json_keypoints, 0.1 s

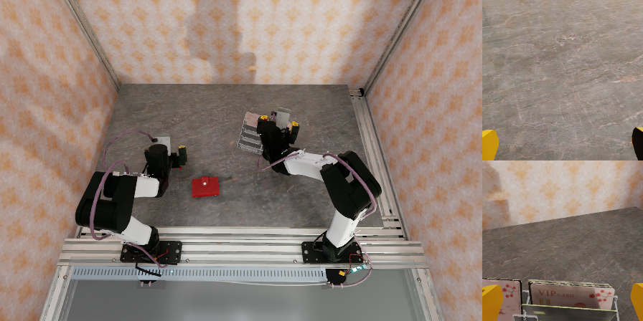R 438 -137 157, 93 -24 -27, -25 -97 -1, 92. L 372 289 65, 88 9 -47, 8 -100 -3, 93. Camera -165 1 938, 49 0 -87, 1 -100 0
{"right": {"points": [326.5, -108.2, 189.4, 452.4, -82.2, 157.1, 424.4, -191.1, 156.2]}, "left": {"points": [266.6, 278.6, 121.3, 376.6, 232.9, 62.8, 367.1, 345.4, 66.2]}}

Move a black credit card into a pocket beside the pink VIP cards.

{"right": {"points": [333.6, -102.0, 178.7, 460.7, -85.7, 144.9, 425.0, -192.6, 147.0]}, "left": {"points": [266.6, 278.6, 121.2, 376.6, 232.9, 62.9, 367.1, 345.5, 66.2]}}
